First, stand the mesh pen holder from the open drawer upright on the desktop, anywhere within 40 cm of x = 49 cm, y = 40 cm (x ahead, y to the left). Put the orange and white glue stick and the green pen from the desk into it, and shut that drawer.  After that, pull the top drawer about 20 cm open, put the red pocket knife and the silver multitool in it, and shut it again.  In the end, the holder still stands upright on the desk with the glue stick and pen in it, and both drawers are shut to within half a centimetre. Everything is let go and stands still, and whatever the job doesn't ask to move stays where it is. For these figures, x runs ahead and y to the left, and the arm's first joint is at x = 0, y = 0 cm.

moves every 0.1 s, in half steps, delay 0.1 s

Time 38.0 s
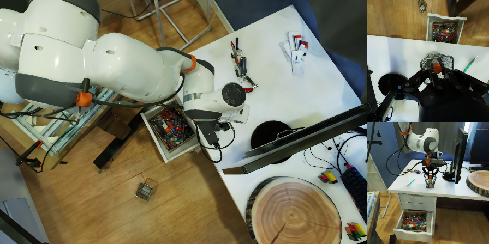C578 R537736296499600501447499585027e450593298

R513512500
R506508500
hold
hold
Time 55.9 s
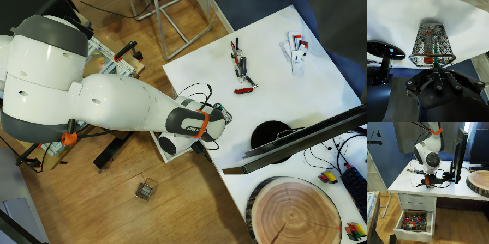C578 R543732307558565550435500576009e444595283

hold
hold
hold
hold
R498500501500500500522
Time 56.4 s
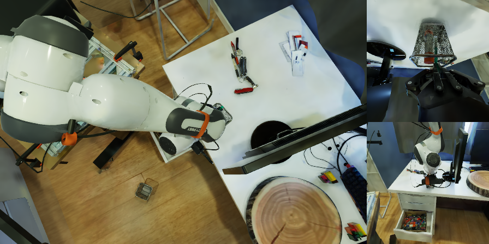C578 R543732307558565550435500576009e444595283

R500500500500500500522
R484472489500500500521
R469444475500500500512
R450434455503502501500
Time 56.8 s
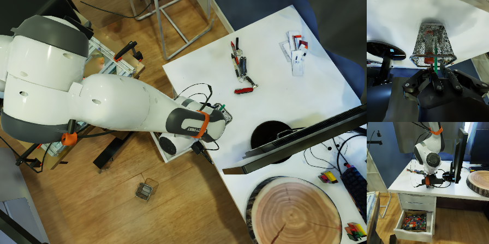C578 R543731306558565549435500576029e443595283

R431428443506504504500
R417430439508504506500
R425446457508502506500
R422466460511506509500
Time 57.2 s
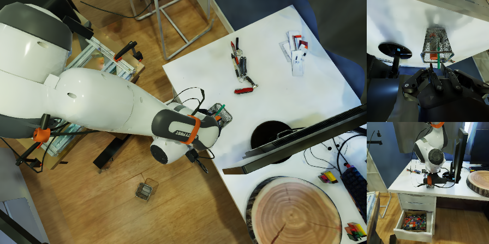C578 R537723295561564547439500579031e436588284

R418484462513508515500
R412496455516510516500
R426494467514508512500
R427510476517512513500
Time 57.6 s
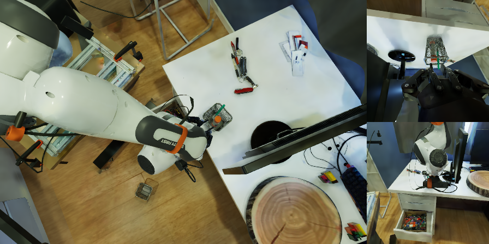C578 R528724287560565546444494583031e432586284

R425528484520516517500
R425538491523518518500
R430552498525522519500
R435562500527524519500
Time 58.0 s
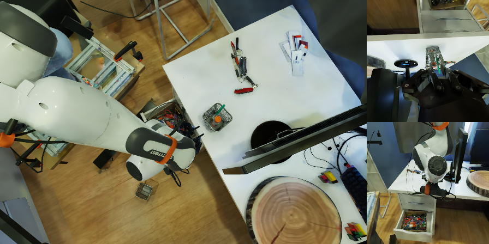C578 R518730283559567544453484587031e430587281

R442564504525526517500
R446570501525526517500
R447574498523528518500
R446578495523528518500
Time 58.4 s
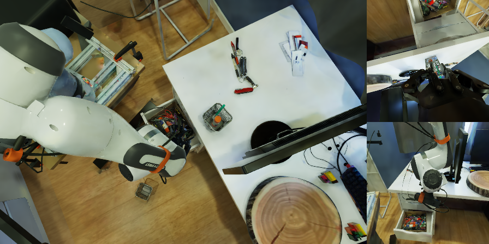C578 R510741282559568544466472590031e432591276

R461554496517522513500
R464556493516520511500
R466560486514522512500
R463570483514524512500
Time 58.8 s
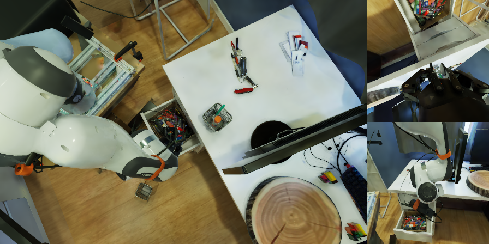C578 R503751282559569542478463590031e433597270

R470560487514520510500
R470564485513520508500
R468570481513520508500
R463578478511522509500
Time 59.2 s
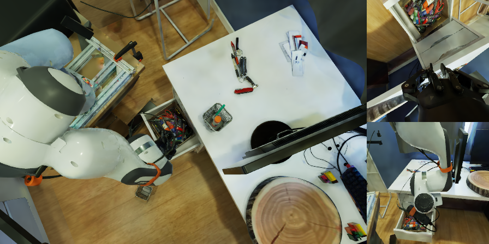C578 R498761279559570541489457590031e435604265

R471564482510518505500
R469566483510518505500
R468570481508518506500
R465576478508518506500
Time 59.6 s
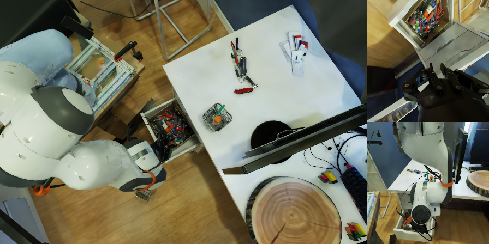C578 R492771277559571538500453588031e436612259

R475562481508514504500
R474566479507516502500
R474570477507516502500
R469576476507518502500
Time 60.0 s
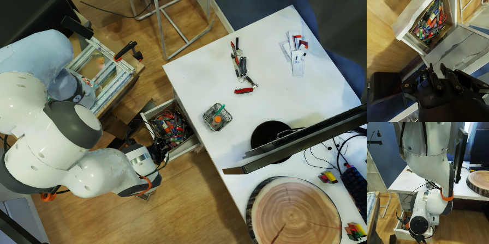C578 R487782274558573536508451587031e436621255

R475562483506516500500
R475564483508516499500
R477568480508518499500
R473574475509520501500
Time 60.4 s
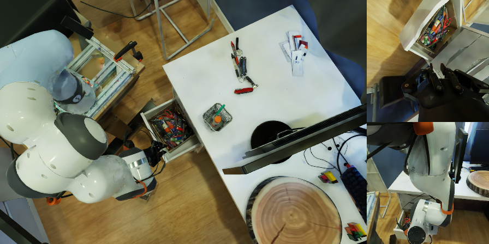C578 R481792271558574533516450585031e436630252

R481560481508516499500
R479562482508518499500
R479566480511520501500
R474574477511522501500
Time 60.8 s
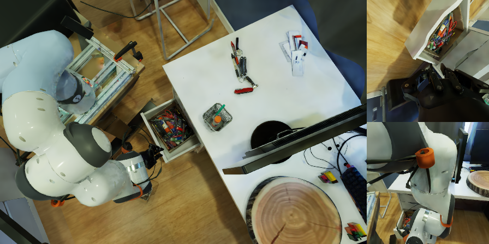C578 R476803267558576531523449583031e435639249

R481560481510520499500
R479564482511520501500
R479568480511522501500
R475576476511524503500
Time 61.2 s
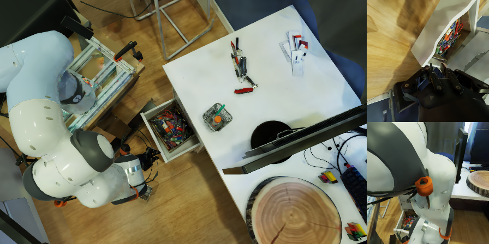C578 R470813264557577528530448580031e433649248

R483562480511520501500
R481566481511522501500
R479570480511522501500
R475578476511524503500
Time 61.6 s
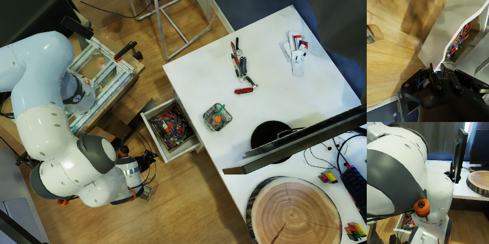C578 R465823261557578526538447576031e432658247

R482560483511520501500
R508548499510518499500
R534536514510516497500
R554520522510512497500
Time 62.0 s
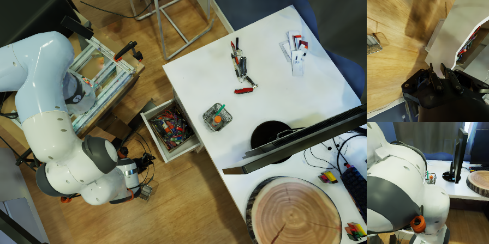C578 R463832259557579523544447572031e431666248

R559510527508510498500
R555504528506508500500
R549500526504506501500e536504520
R560500535507504502500e544502526
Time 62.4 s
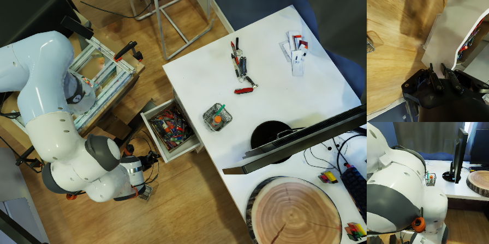C578 R471833262559578523545445570031e433668250

R576498545509504501500
R571496542508502499500
R584496550510502499500
R595496557513504500500
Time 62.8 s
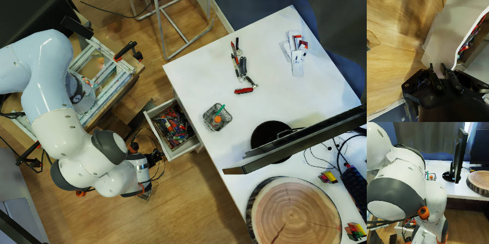C578 R477834266558578523546446570031e438669253

R584496552513506500500e547506535
R592496556513506500500e552506542
R597496559511504501500
R584496552511504501500
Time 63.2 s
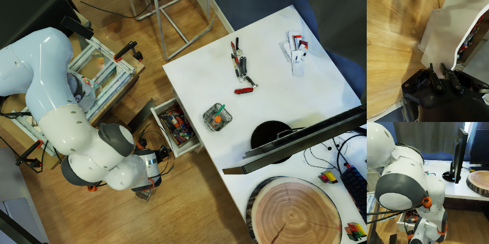C578 R487834271557578525547444568031e444670258

R589496555511504501500
R595496557513506500500
R582498551513506500500e541510543
R587498554513506500500e546510550
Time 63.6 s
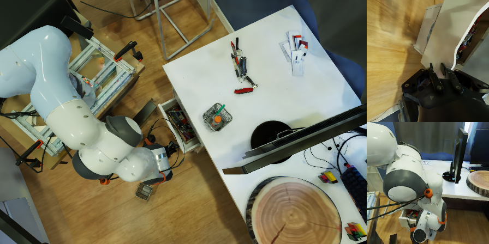C578 R498834277556578527547443567031e450671263

R592498556511504501500
R582498551511504501500
R583498553511504501500
R580498552511504501500
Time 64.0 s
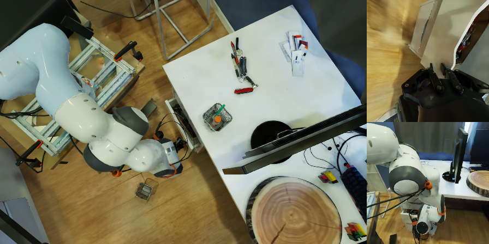C578 R509834283556578529548442565031e455672269

R567498543511504501500e532510546
R556498536508504499500e529508543
R546498531506504500500
R538498527506504500500
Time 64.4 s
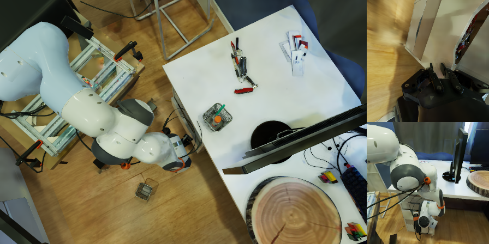C578 R516834287556578529548441565031e458673274

R535498524506504500500
R535498522506504500500
R533498523506504500500e519504534
R530498522506504500500e519502534
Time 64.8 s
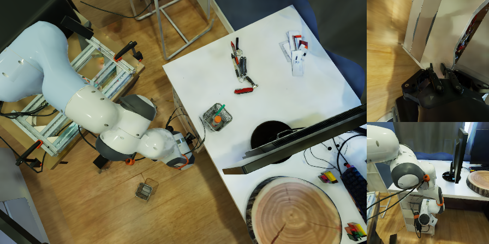C578 R519834289556577530548441564031e460674278

R530498522506504500500
R535496524506504498500
R540494527508504498500
R545492529507504496500
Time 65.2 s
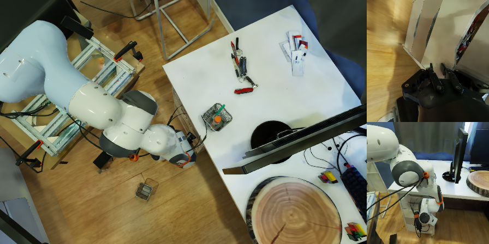C578 R519835289554579529550442565031e462674280

R546492531509504495500
R546490531509504495500e517502532
R546490531509504495500e516502530
R546490531508504493500
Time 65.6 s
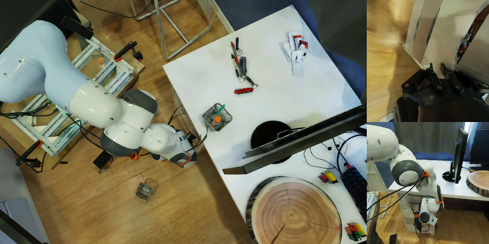C578 R519835289553580528551443565031e462674281

R546488531508502493500
R546486531510504492500
R546486531510504491500
R546486531510504491500
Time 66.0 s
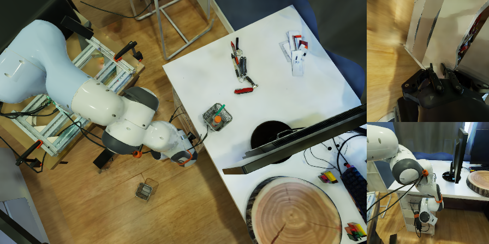C578 R519835289553580528551444565031e463674283

R546486531510502491500
R524492515510502491540
R502500499510502491540
R478484497515504489540
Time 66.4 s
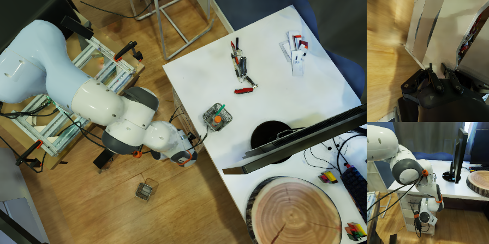C578 R519836288553580528551443565042e463674282

R456466495517504486540
R455462498515506489537
R444420514524506484529e484426438
R441378532530508477520e477396423
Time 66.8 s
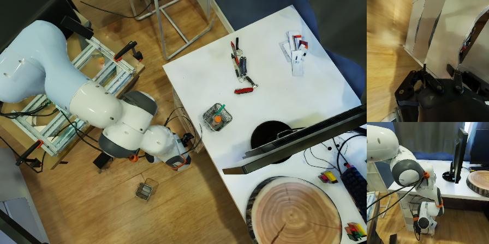C578 R514835287557576531549438561073e461673279

R439346552539510472511
R451366543531508479500
R452358553534508476500
R464352569537508473500
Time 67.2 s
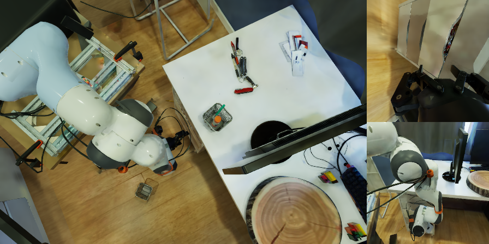C578 R507821291568563537544424548088e457663269

R469342586544510469500
R476374569534506476500
R480374568536508474500
R483368571539508471500
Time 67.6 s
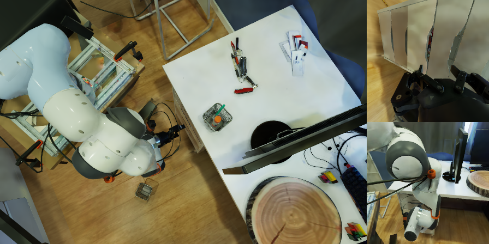C578 R504806300577548542537413533088e452657262

R486368574541508470500
R486376568537508471500
R490404545527506481500
R494428527518502486500
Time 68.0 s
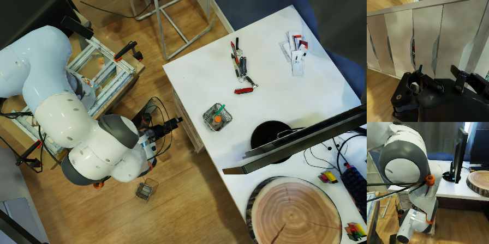C578 R502794309584532544527405517088e448656258

R497446516512500492500
R500454513510498492500
R500456513508496493500
R498458513508496493500
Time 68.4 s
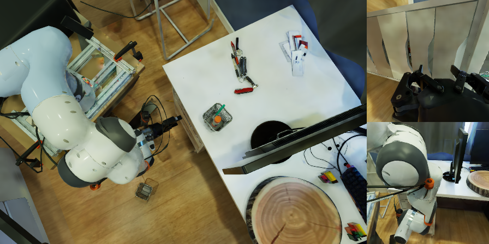C578 R502791310585529545525404515088e446655257

R498466507507498496500
R497476503506500498500
R498488501
R498496501
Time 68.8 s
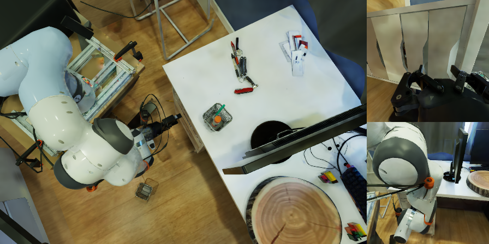C578 R502787311585526546522403513088e445653255

hold
R503504501
R503504501
R503504501
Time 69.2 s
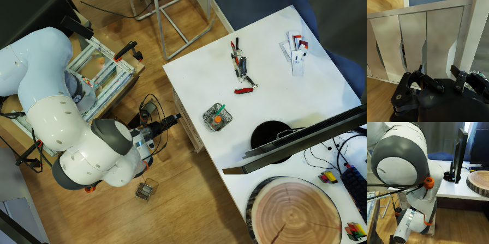C578 R502786311585526546523403512088e445653255

R502504499
R502504499
R502504499
R502504499
R502504499
R501504502
R501504502
R499504503
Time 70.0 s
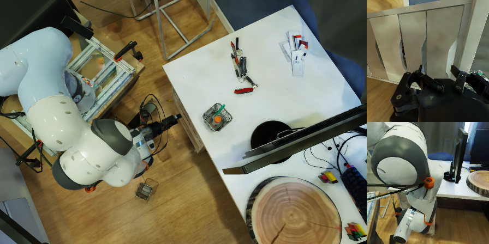C578 R502786311585526546523403512088e445653255

R499504503
R499504503
R499504503
R498504501
R498504501
R497504499
R497504499
R518504511
R537502524
R555502533
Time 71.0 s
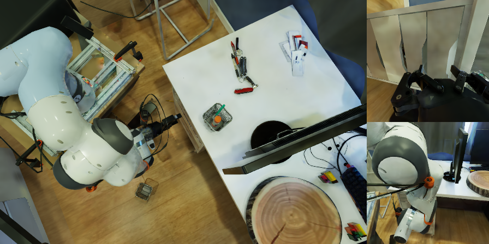C578 R502787311585525547522403512088e446653256

R566504540
R559508533
R550510526
R539512517499504504500
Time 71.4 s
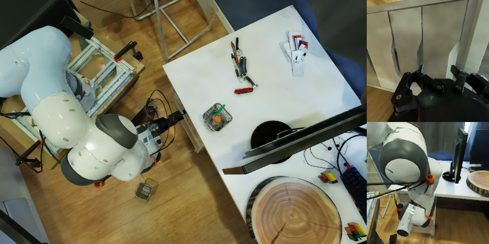C578 R511786318584524548521403512088e449654259

R534512508499506504500
R527514504499506503500
R519520500499506503500
R512528498497506503500
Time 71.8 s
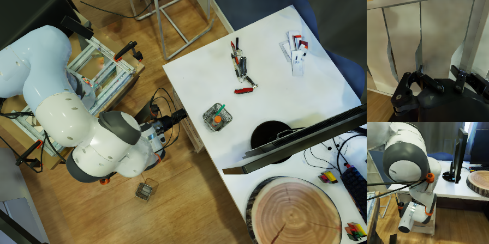C578 R514787320584524549521403512088e451656260

R510534497497506503500
R507544496497506505500
R504554494497506505500
R489554485497504505500e506536513
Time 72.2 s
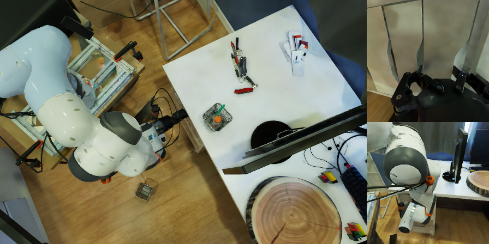C578 R515789320585523548520403511088e451658261

R471554476496504506500e502532508
R453556467496504508500
R438556457495502510500
R417556447491502518500
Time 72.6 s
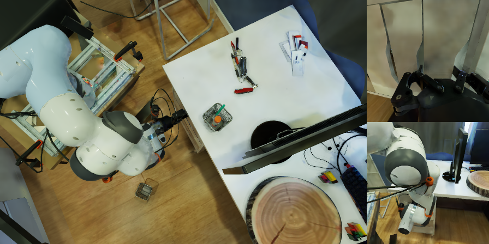C578 R514789319585520548518402510088e451658261

R402554437485504526500
R389554431480504536500
R379552426476504543500
R376550423472506549500
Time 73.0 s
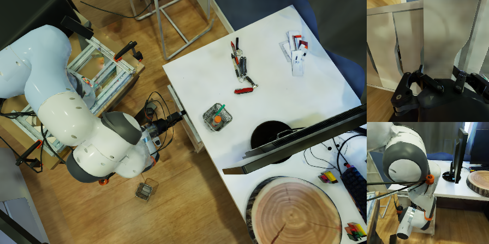C578 R505789315584525548522403513088e450654260

R374548423471506552500
R374546423469508552500
R376546423469506552500
R376542423468506550500
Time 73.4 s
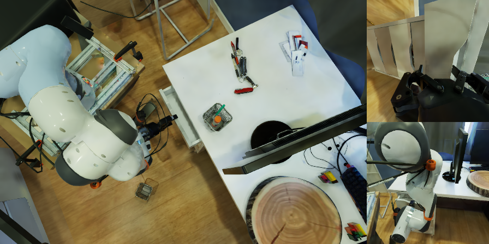C578 R493789308578543546538410520088e449643259

R375542421468506550500
R376538423468506550500
R378534424468504550500
R401536436473504540500
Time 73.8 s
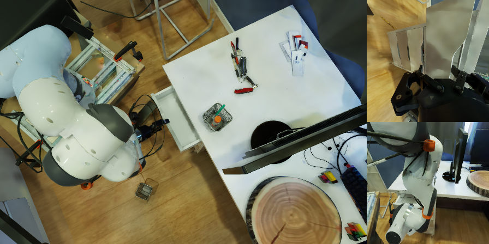C578 R482788302571557541550418527088e449635260

R409532441474504538500
R417530445476504535500e513476521
R422530448477504533500
R429528452478502530500
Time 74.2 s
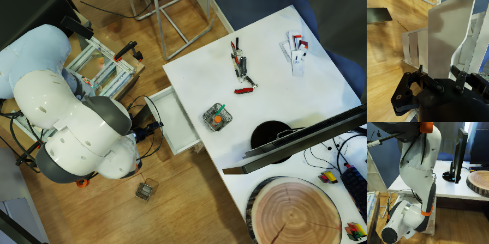C578 R473788297563569536560427532088e449628263

R433528455480502528500
R438528457483502525500
R440526459485504524500
R441526460484504522500
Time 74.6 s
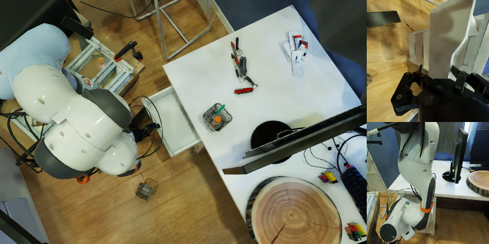C578 R469788295558574534564432536088e450625265

R443524460484504522500
R443524462484504522500
R448524464485502520500
R453524467487502517500
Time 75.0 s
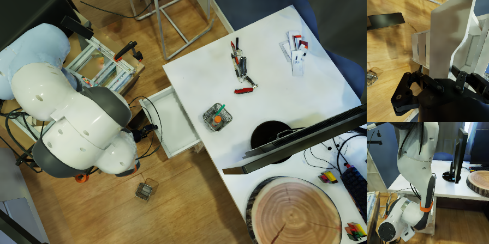C578 R466788293556577532567436537088e450623266

R458524469487502517500
R461524471488504514500
R463524472488504514500
R464524474490504514500
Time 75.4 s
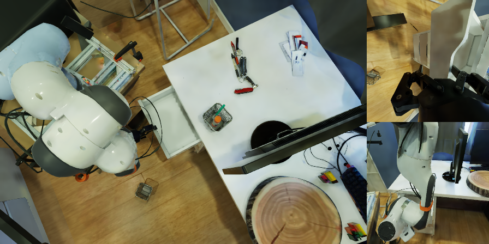C578 R465788293555577532568437537088e450623266

R464524474490502514500
R464524474490502514500
R464524474490502514500
R482514485490502514500
R501502497489502512500
R502468499489502512500
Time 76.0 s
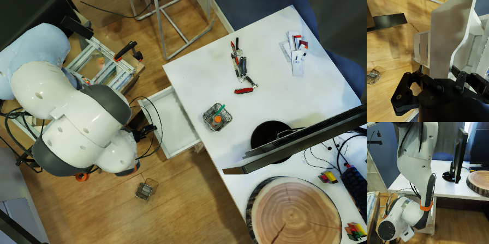C578 R465788293554579531569438537088e451621267

R500432500491500511500
R513390515496494512500
R524356528498490513500
R542344551502480518500
